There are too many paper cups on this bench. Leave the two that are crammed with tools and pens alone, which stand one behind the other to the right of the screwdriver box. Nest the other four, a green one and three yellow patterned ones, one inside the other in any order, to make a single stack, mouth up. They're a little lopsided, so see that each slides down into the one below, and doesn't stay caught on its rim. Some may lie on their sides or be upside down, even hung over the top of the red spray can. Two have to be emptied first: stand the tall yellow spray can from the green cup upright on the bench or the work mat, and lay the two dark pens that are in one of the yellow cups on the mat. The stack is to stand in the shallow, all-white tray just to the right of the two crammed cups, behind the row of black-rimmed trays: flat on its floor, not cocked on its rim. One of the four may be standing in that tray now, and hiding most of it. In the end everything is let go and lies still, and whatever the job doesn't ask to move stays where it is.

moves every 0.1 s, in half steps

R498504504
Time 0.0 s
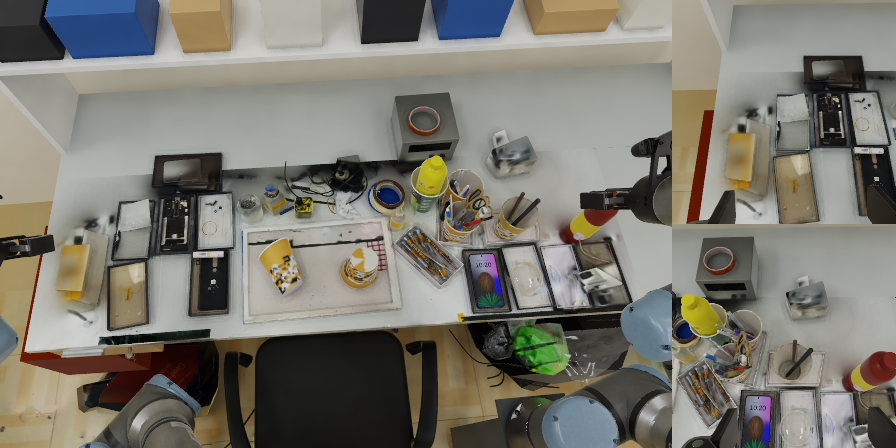C566 R625698355493587549600503509087 L372697333494587550600502509088

R493514520
R486532541502500500500
R480554567
R473578590504500502500
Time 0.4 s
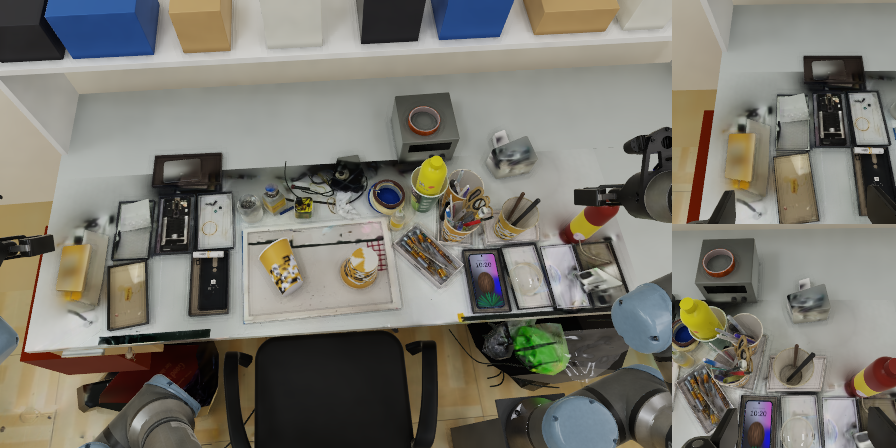C566 R624700358493586550600503509087 L372697333494587550600502509088

R471604608506500502500
R469626620508500502500
R474648624508500502500
R477666622510502501500
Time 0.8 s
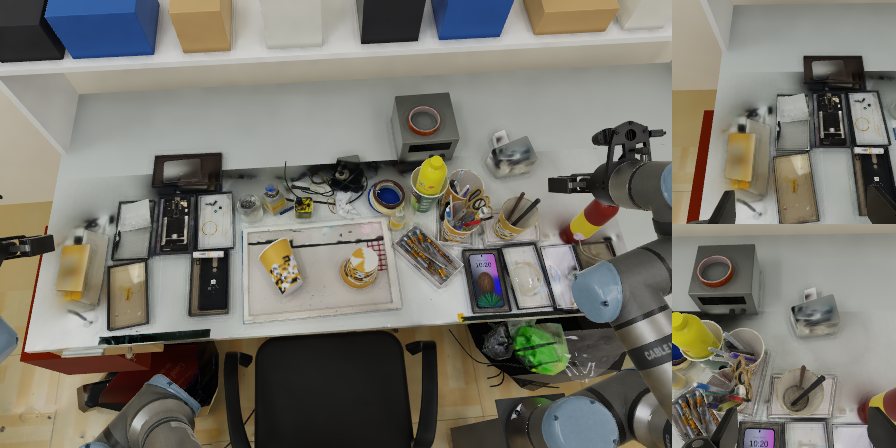C566 R620712371493585552600503509087 L372697333494587550600502509088

R485678613510502501500
R492686599510502501500
R501688580510500499500
R508684562510500499500
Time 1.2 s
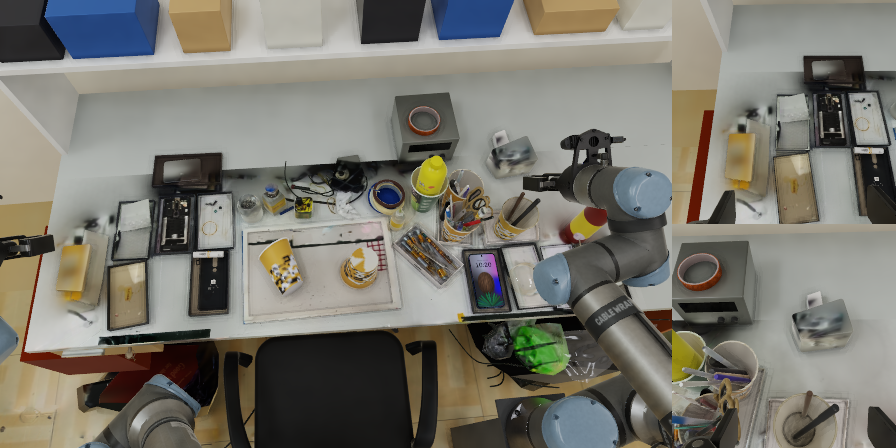C566 R618734385493583556600503509087 L372697333494587550600502509088

R513674543510500499500
R518660527508500500500
R519642513508500500500
R520620503506502500500
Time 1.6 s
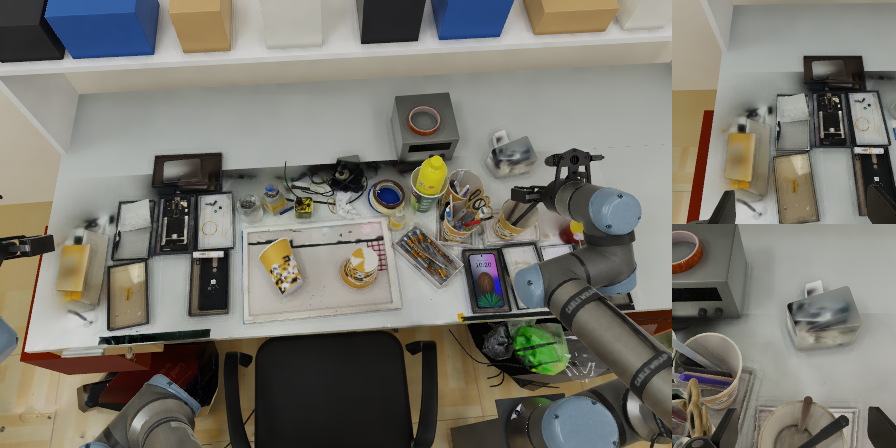C566 R620754390493580559600502509087 L372697333494587550600502509088

R518596497
R516568495504502500500
R512544495
R508526498
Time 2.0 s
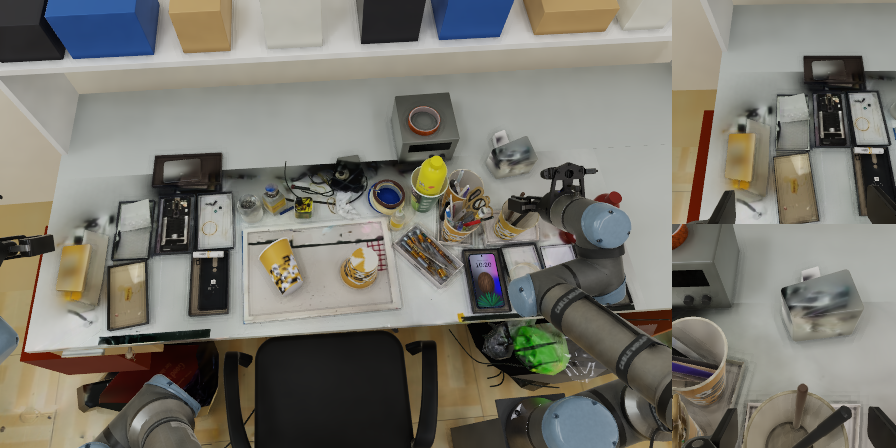C566 R622766390493579561600502508087 L372697333494587550600502509088

R504514498
R502506500
R502504500
hold
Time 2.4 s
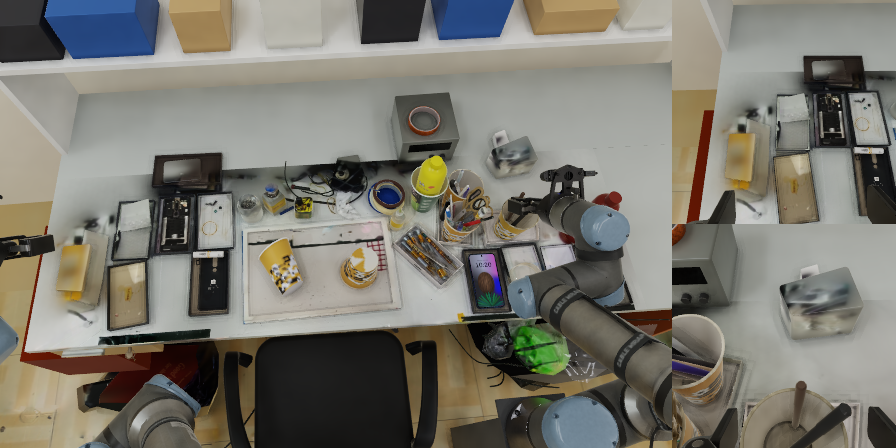C566 R622767390493579561600502508087 L372697333494587550600502509088

hold
hold
hold
hold
R500502502500500500460
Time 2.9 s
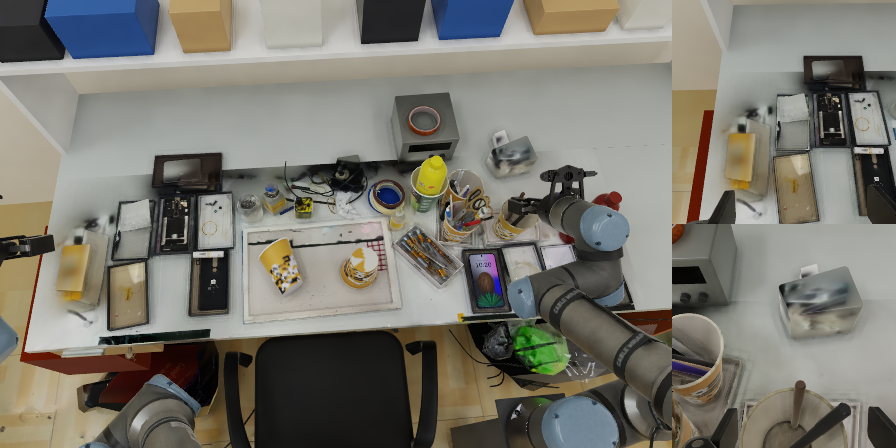C566 R622767390493579561600502508087 L372697333494587550600502509088

R498506504500498500460
R498508508500498500460
R499510510
R499514518502500502460
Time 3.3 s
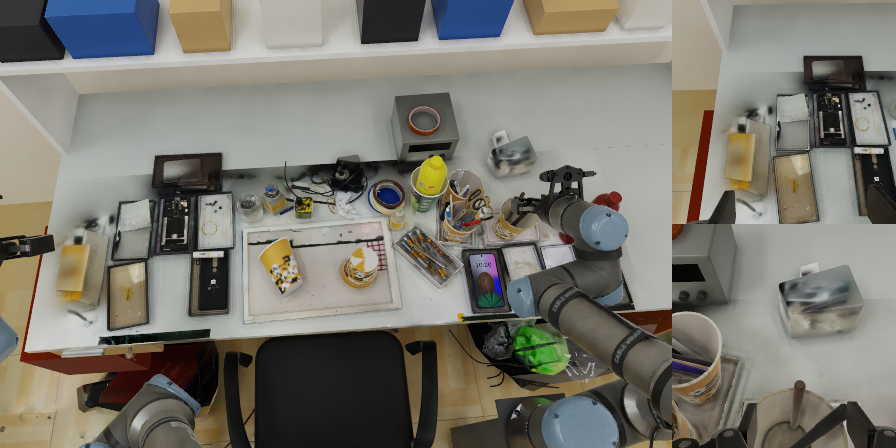C566 R622768390493579561600502508056 L372697333494587550600502509088

R499520524504500502464
R499518524504500502479
R498524528504500502480
R496526528502500500484
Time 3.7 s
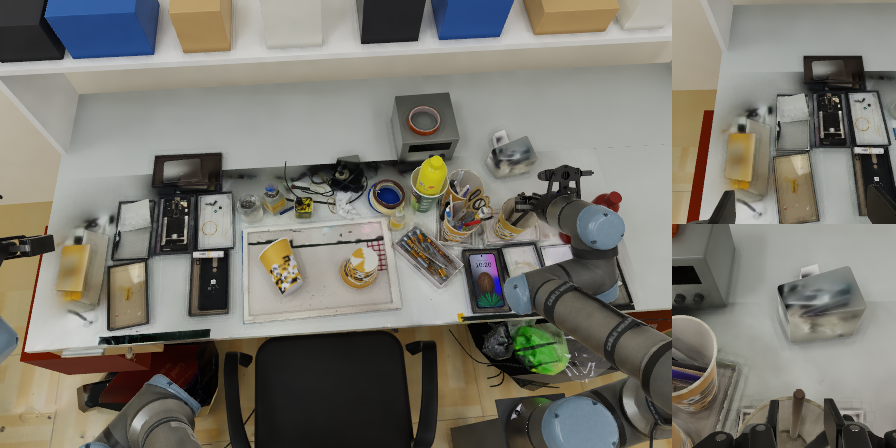C566 R622771393493578562600502508031 L372697333494587550600502509088

R496530530502500500494
R496528528
R497522522500500500472
R499514516500500500472
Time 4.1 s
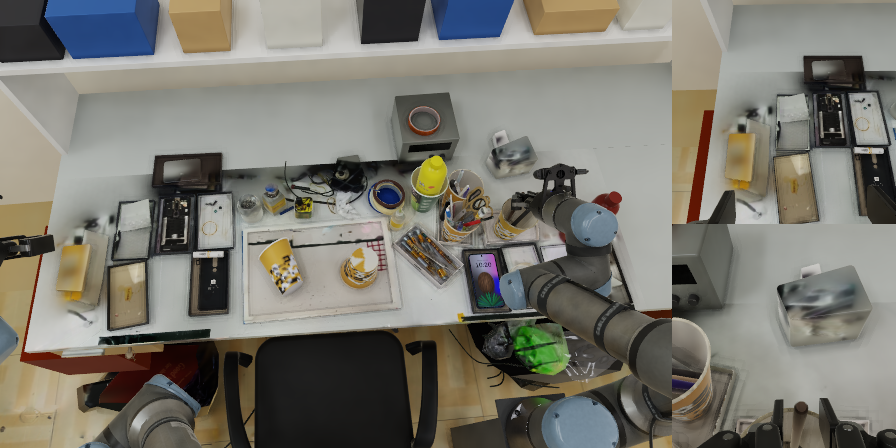C566 R622774396493578562600502508028 L372697333494587550600502509088

R499508510500500500472
R498502506
R498500504500498500480
R498500502500498500491
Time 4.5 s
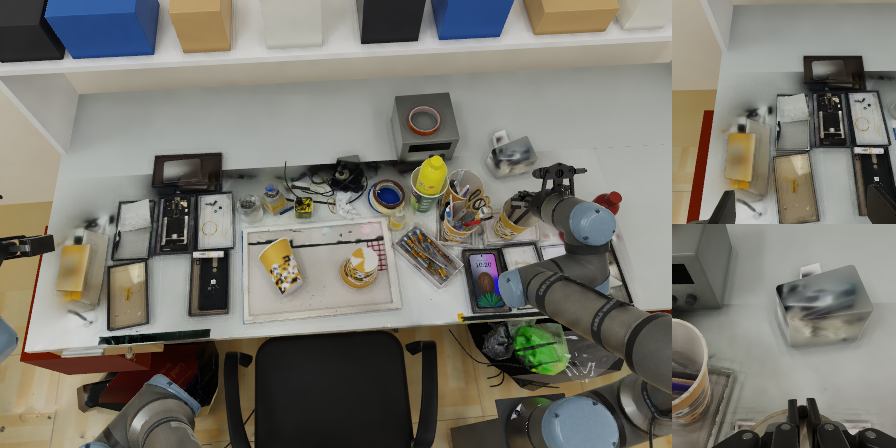C566 R622775397493578562600502508009 L372697333494587550600502509088

R498468504500494496491
R498436506500490492491
R500390508501482486491
R501352512501476480491
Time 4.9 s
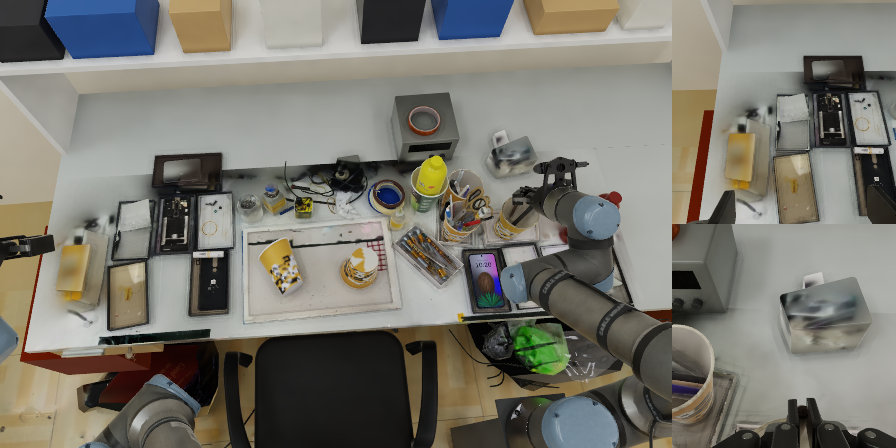C566 R622769398493578562599499513009 L372697333494587550600502509088

R501326512501472476491
R500360508501478482491
R500352506501476480491
R467364488501476478491
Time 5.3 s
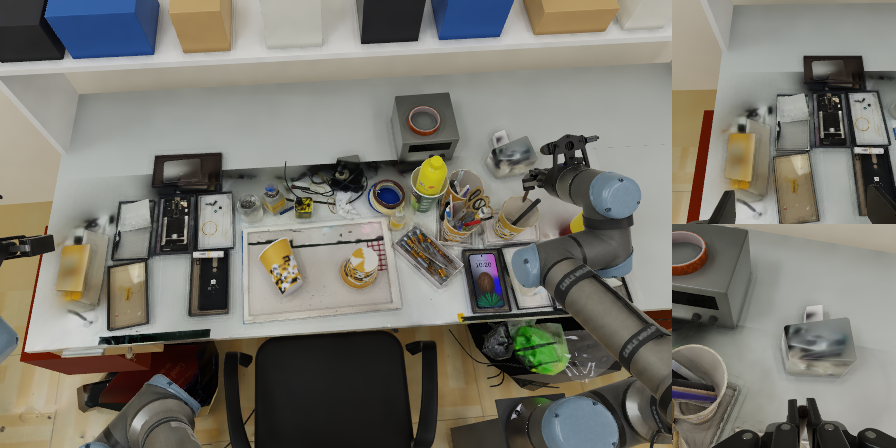C566 R621751400493579561597490523009 L372697333494587550600502509088

R432364470501472476491
R399368452500470474491
R376372442500468472491
R401404450501476480491
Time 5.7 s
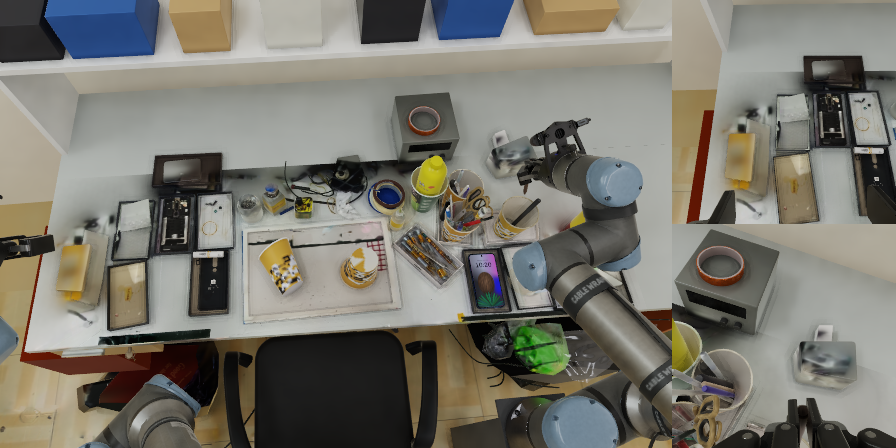C566 R611735395494580560592481534009 L372697333494587550600502509088

R395408446501474480491
R390406445503474478491
R378398439503472476491
R368390434502470474491
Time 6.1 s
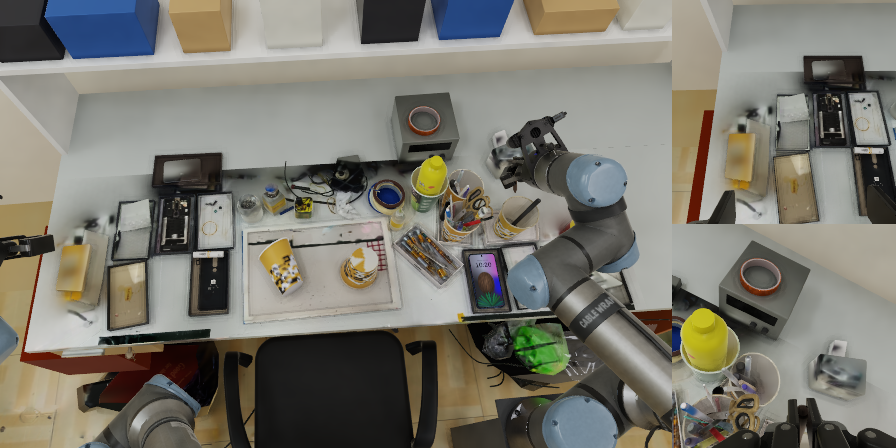C566 R598724389495580560585472544009 L372697333494587550600502509088

R397414448501476480491
R395412446501476480491
R390408445501476480491
R413426455501480484491
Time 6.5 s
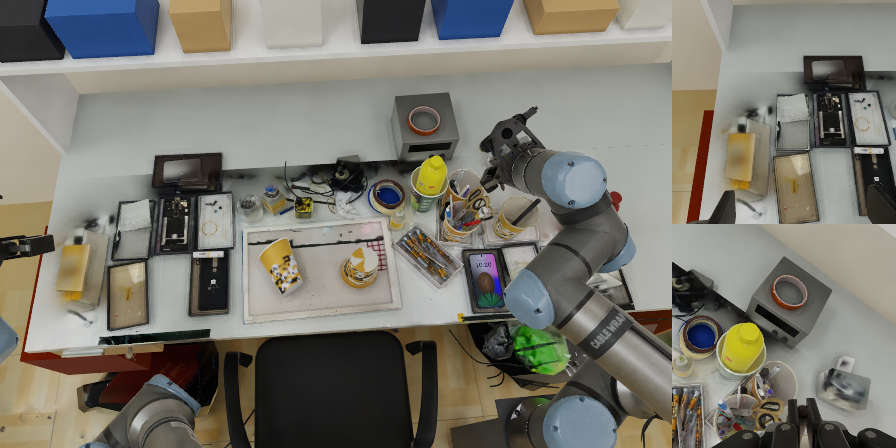C566 R584713383496580559577465553009 L372697333494587550600502509088

R438446468501486488491
R465468480502492492491
R483482489
R494490494
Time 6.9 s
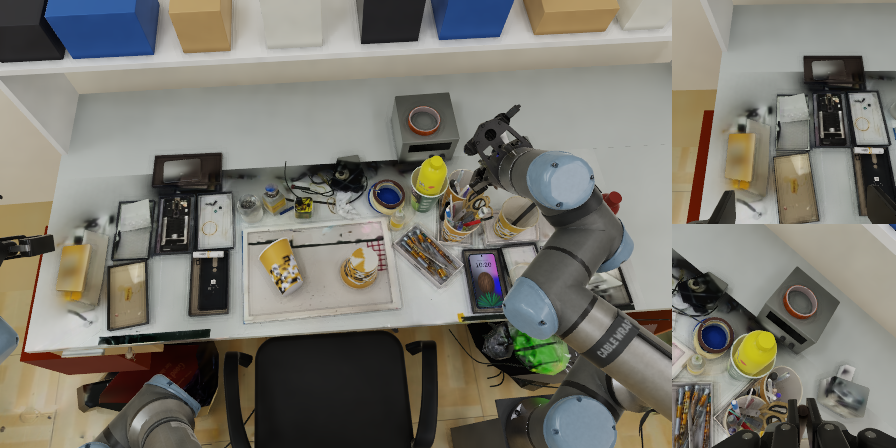C566 R578708380497580559573461556009 L372697333494587550600502509088

R498494496
R500496498
hold
hold
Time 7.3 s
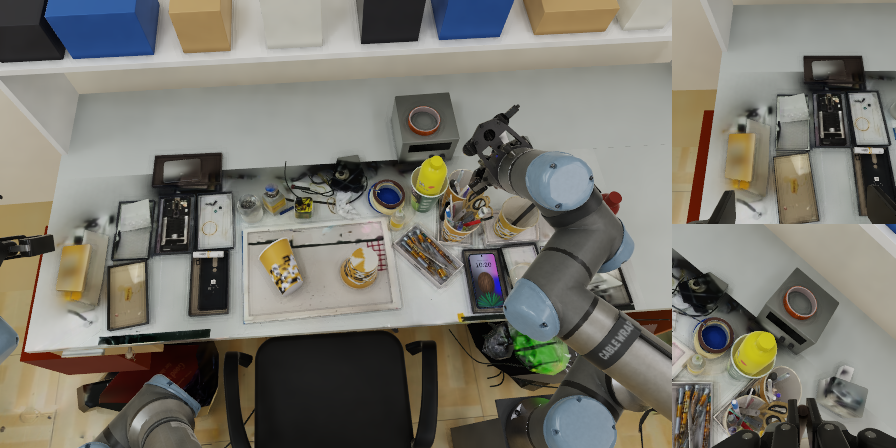C566 R578708379497580560573461556009 L372697333494587550600502509088

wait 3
R496506502500498500491
R480516503500490494491
R456534505497480484491
R426556507496466472491
R394578507496452460491
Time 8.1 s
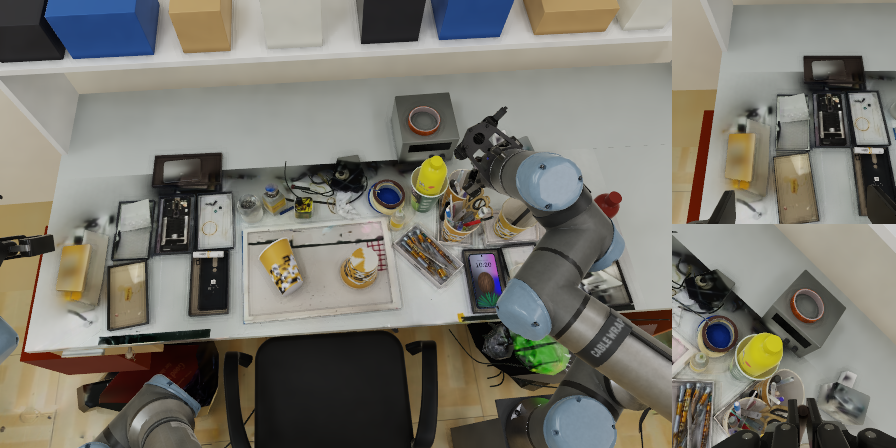C566 R573711380497581559566458562009 L372697333494587550600502509088

R368602502497438448491
R343622496496424438491
R323642485498414430491
R308660472497404422491
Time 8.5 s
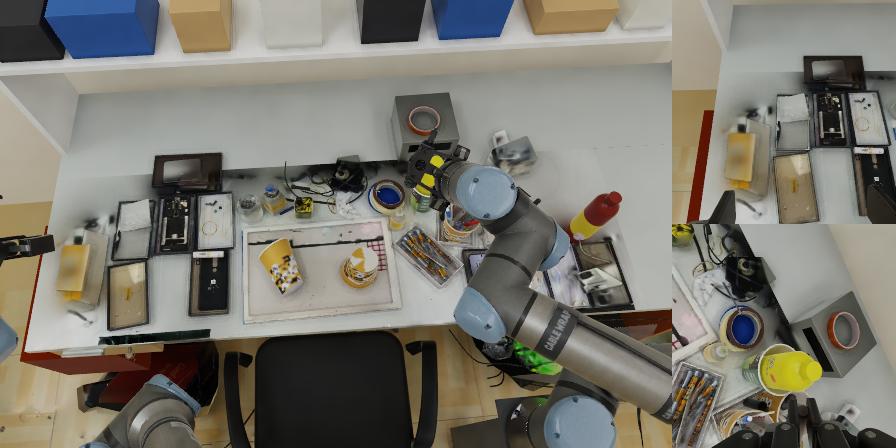C566 R556724380499582557534446577009 L372697333494587550600502509088

R299674454499396416491
R345638459500418434491
R346646445500414430491
R347654431500410428491
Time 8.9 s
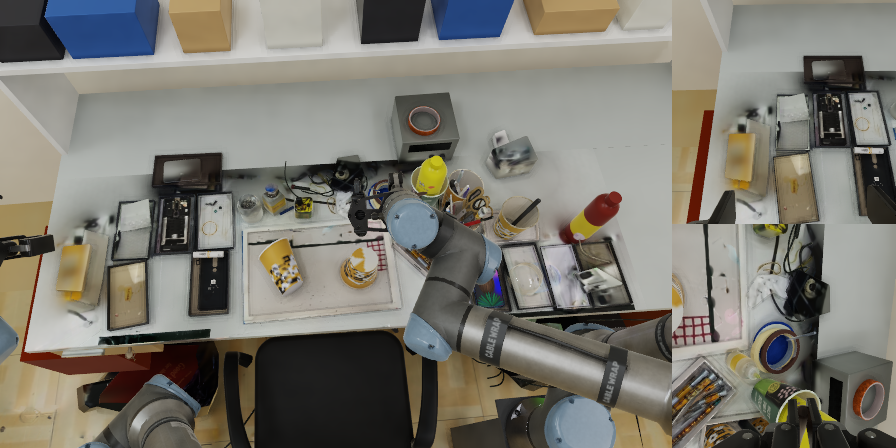C566 R537740376502582557491443582009 L372697333494587550600502509088

R338670414501400420491
R373638428502420436491
R377644417502416432491
R382648407504414430491
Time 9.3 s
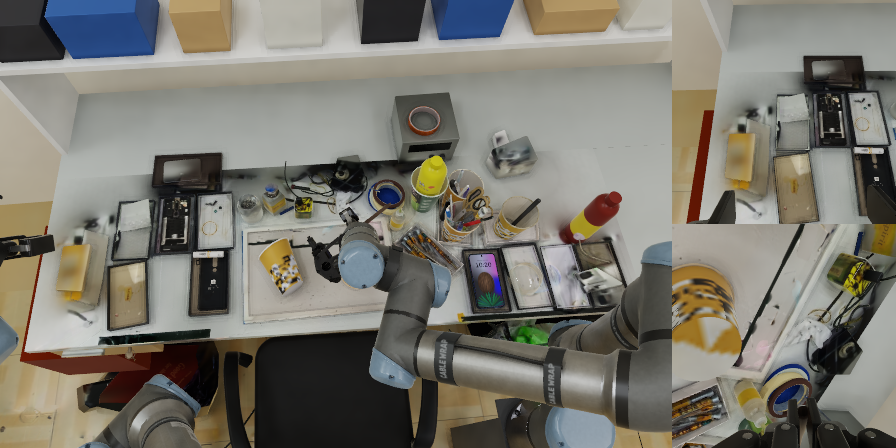C566 R517760366505580559442454567009 L372697333494587550600502509088

R383658395503410426491
R389660389505408424491
R401654388505410426491
R417640393506418432491
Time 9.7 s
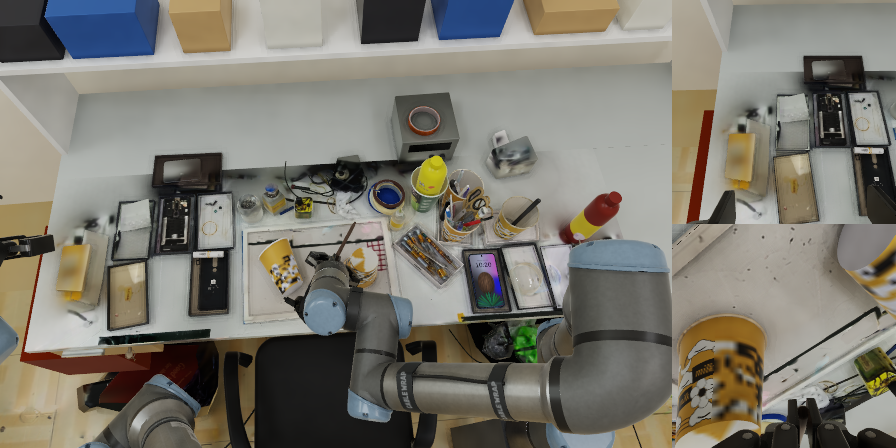C566 R504778353506578563411476539009 L372697333494587550600502509088

R434622406506428439491
R449600421505442452491
R466574442504458464491
R480548463503474478491
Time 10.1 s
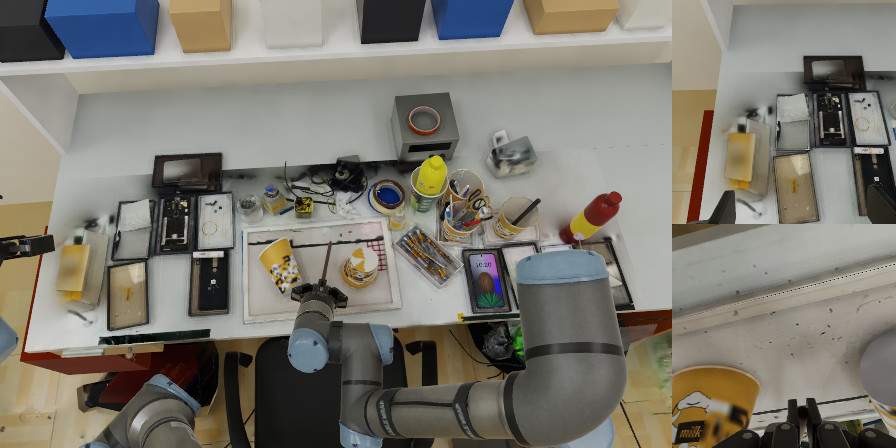C566 R497790344506575566401494516009 L372697333494587550600502509088

R489528479501484486491
R495516488502492492491
R498508494502496496491
R500506496
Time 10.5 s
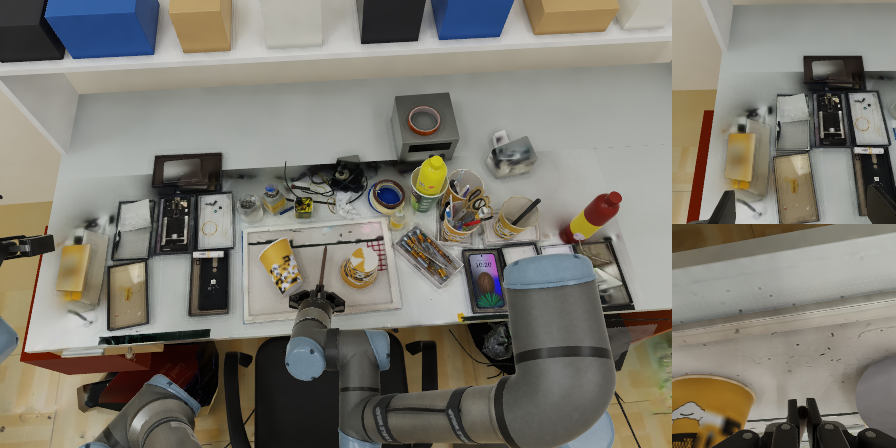C566 R496793342506574567400499509009 L372697333494587550600502509088

R500504498
R502504498
hold
hold
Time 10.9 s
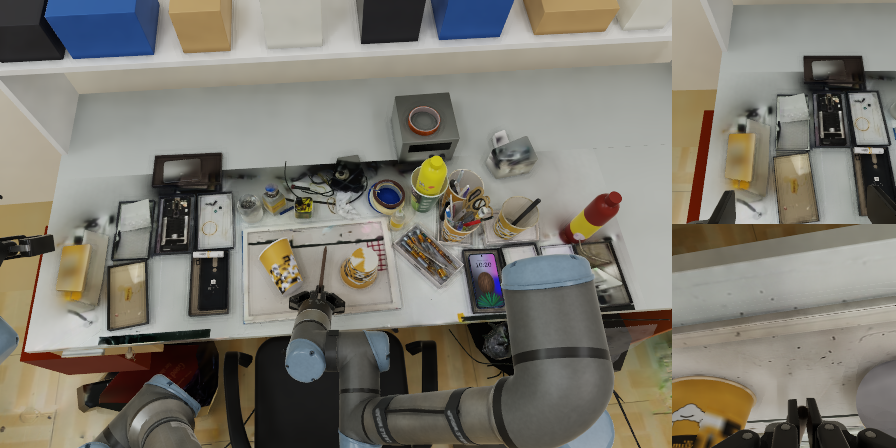C566 R496794341506574567400500509009 L372697333494587550600502509088

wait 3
R500510500
R500522500
R500534500
R500542500
R500542500
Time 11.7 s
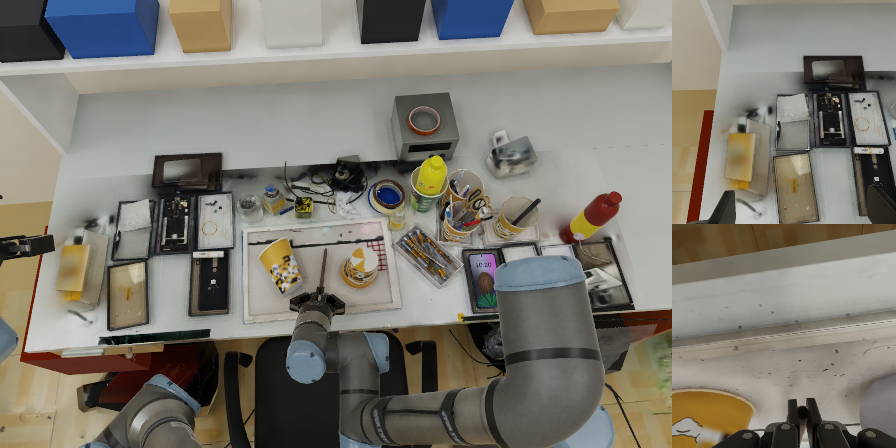C566 R496797341506574567400500509009 L372697333494587550600502509088

R500534500498498500519
R500524500498498500519
R500514500498498498519
R500508502500500498519
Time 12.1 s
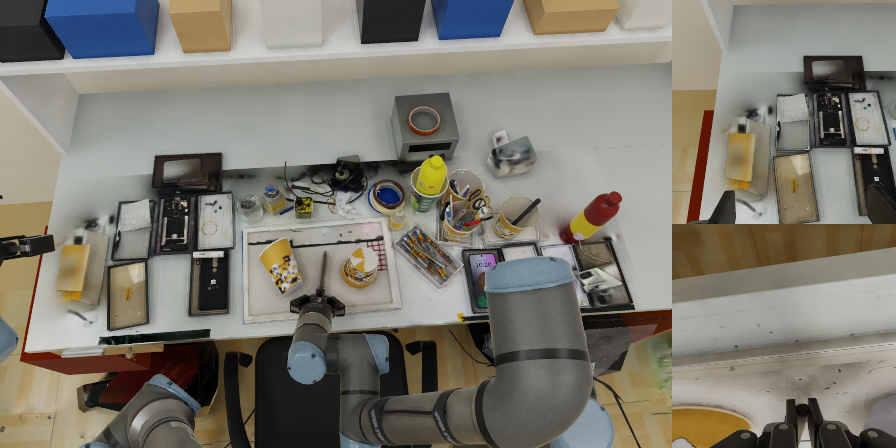C566 R496800341506574567400500508019 L372697333494587550600502509088

R500504502500500498516
hold
R502472502498508502500
R506442502494516504500
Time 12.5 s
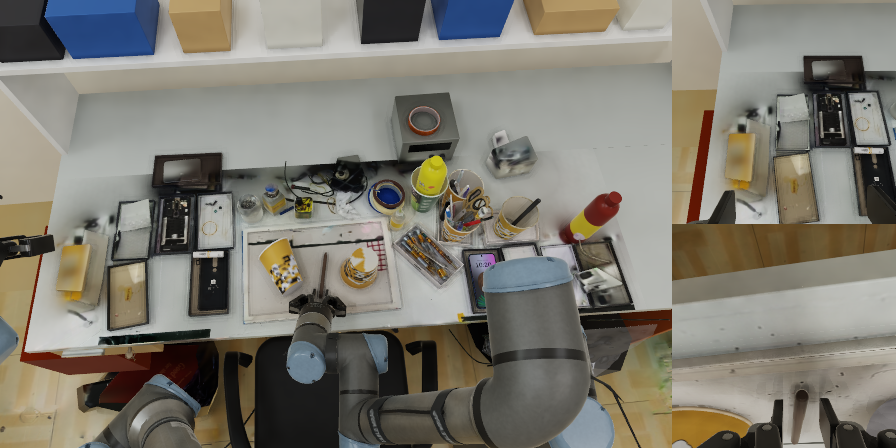C566 R496801341506574567400501508028 L372697333494587550600502509088

R529406508490528507500
R547376517487536509500
R576370527485542511500
R598368536483546511500
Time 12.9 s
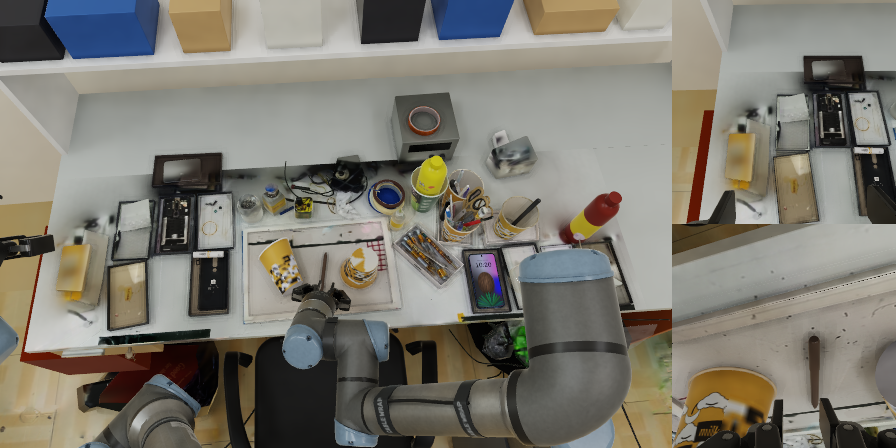C566 R501788343513578561403499522028 L372697333494587550600502509088

R617376541483548511500
R629382544483548511500
R635386546483548511500
R604414536487536509500
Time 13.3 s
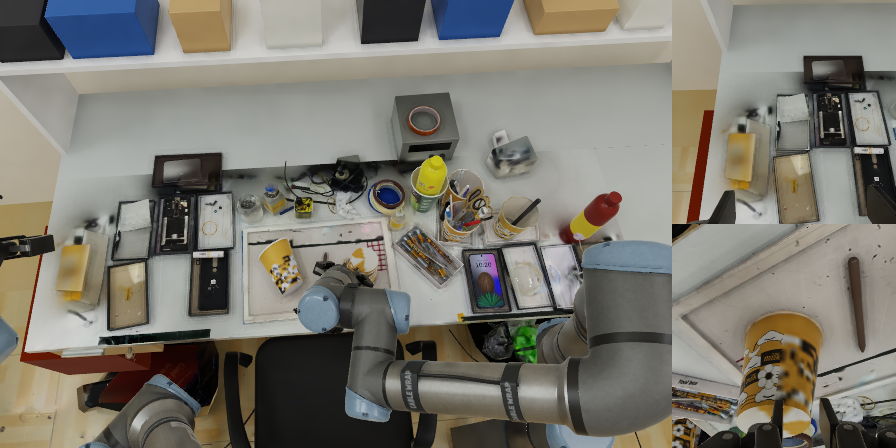C566 R516774349521583552409497541028 L372697333494587550600502509088

R604414536489536509500
R609414537489536509500
R619406543487540511500
R629398546485544511500
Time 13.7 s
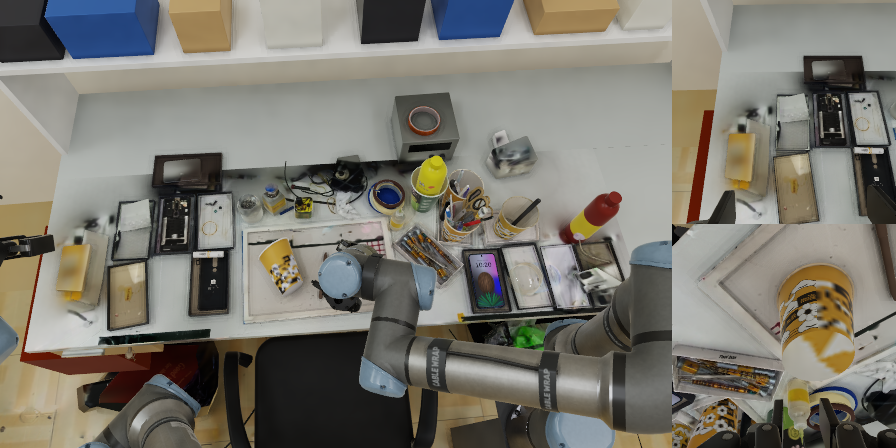C566 R529764354526586544416497555028 L372697333494587550600502509088

R633394548485546511500
R637392548483546511500
R637392548483546511500
R639390548483546511500
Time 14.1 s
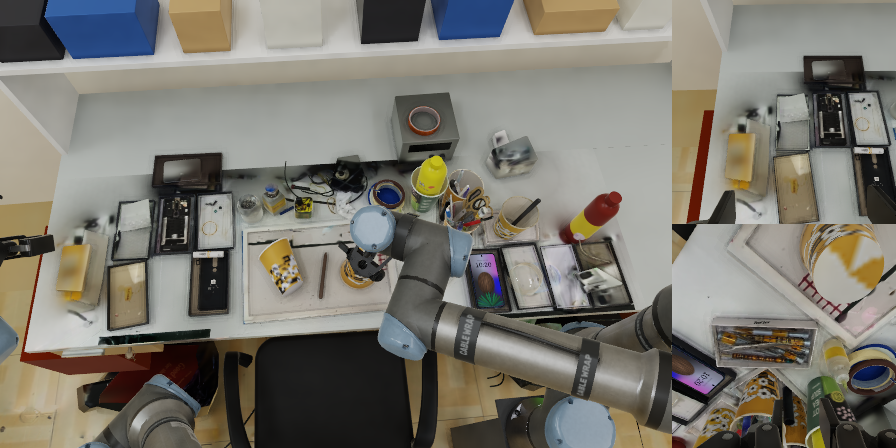C566 R545752360529590532429498570028 L372697333494587550600502509088

R606416536489536509500
R606416536489536509500
R576440523492526506500
R551456517494518504500
